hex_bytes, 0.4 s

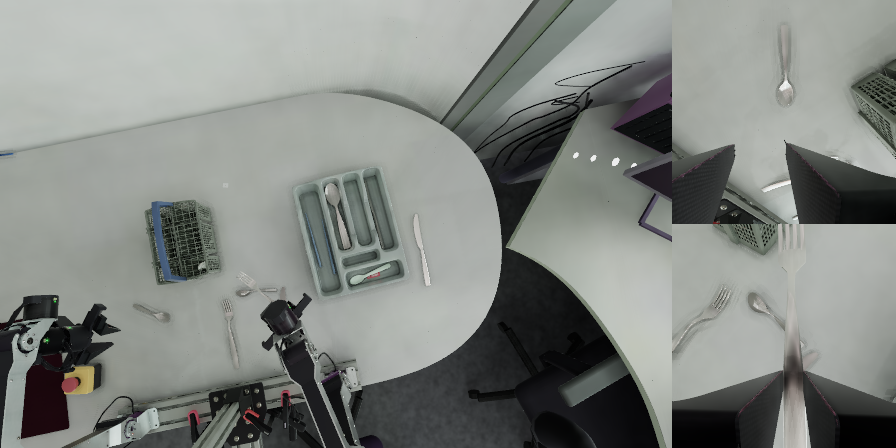R -150 966 -136, -34 90 26, 65 3 76, 15. L -574 913 -200, 27 96 -12, 42 -1 91, 34. Camera 1094, 0 99 10, 100 0 0

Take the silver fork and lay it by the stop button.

8DE5D287185081A738FFF8008008008008008009DC
